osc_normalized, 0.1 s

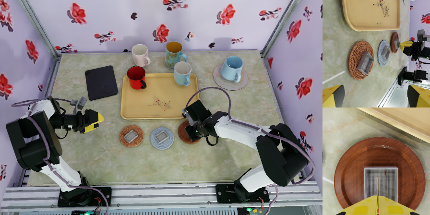R 253 -132 40, 31 17 -94, 46 -89 -1, 1. L 269 262 117, 19 -86 -47, -6 -49 87, 67. Camera -158 16 955, 51 -1 -86, -2 -100 0

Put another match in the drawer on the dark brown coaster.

[0.004, -0.003, 0.000, 0.000, 0.000, 0.000, 1.00, 0.000, 0.000, 0.000, 0.000, 0.000, 0.000, -0.45]
